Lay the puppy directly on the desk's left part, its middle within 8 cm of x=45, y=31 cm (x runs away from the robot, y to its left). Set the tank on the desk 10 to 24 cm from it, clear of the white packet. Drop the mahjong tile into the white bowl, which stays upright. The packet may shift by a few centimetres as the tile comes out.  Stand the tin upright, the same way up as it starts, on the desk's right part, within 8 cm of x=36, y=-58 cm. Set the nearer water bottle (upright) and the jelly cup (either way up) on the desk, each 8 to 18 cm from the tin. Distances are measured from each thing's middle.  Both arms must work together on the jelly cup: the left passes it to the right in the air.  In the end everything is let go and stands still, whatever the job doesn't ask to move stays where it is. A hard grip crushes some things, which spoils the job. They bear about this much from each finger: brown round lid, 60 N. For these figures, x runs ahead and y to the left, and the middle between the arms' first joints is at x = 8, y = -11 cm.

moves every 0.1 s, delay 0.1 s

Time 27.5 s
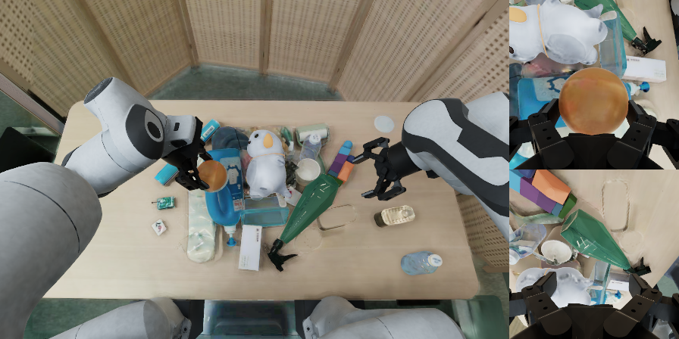C569 R559668312452587494509499400084e568558213 L474676317545588485496485401074e440557225

R410490506502508499500 L590498501502496497490
R420496504502508500500 L591498501502496496490
R430499501501507500500 L593497503501497495490
R457501499501506500500 L585497506500497494490
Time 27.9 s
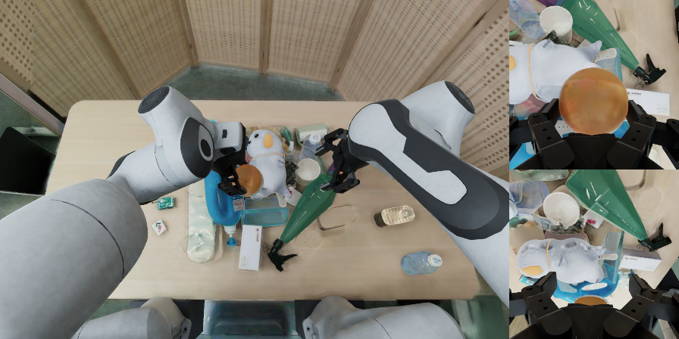C569 R533665316451587497505499400084e567558210 L498676313543589488499488401074e442557225

R479501498501505500500 L577497508499497493490
R494501498501504500500 L554498511499498493490
R499501498501504500500 L535499512498499493490
R499501498501504500500 L521499512498499494490
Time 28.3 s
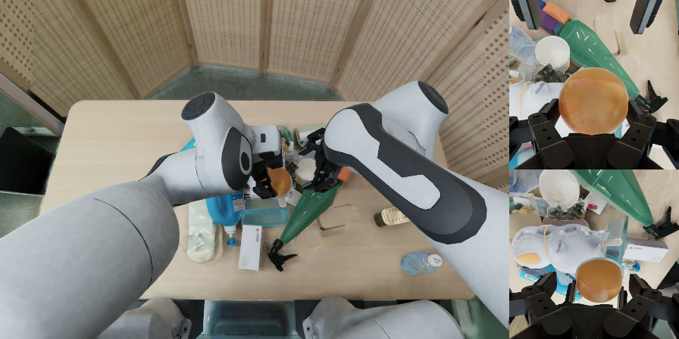C569 R528665316451587497504499400084e567558210 L513676312544589489500488401074e443557228

R499501498501504500500 L516498511499499495490
R499501497501503500500 L514497511499499495490
R498500496 L514496511500499495490
R497499496 L513497509499499495490
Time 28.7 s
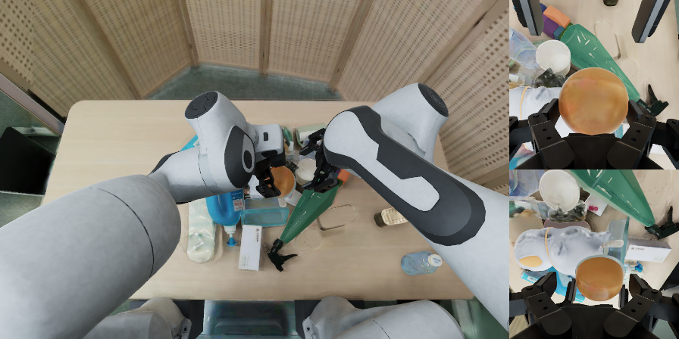C569 R529666316452588499501499400084e567558210 L514676314546588489500488401074e443558231

R497498497 L510499506499499496490
R498498499 L506500503
L503501501
L500500499
